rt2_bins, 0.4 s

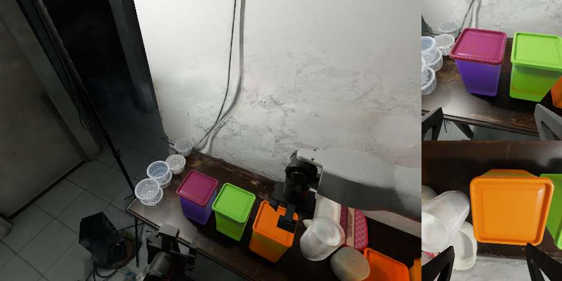R 457 -180 303, -6 -11 -99, 45 88 -12, 71. L 395 148 283, 86 -25 -43, -29 -96 -1, 89. Base. Camera 156 60 902, 71 0 -70, 0 -100 0

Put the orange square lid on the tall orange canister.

0 105 97 138 127 128 127 1 128 128 128 128 128 128 0 128 128 128
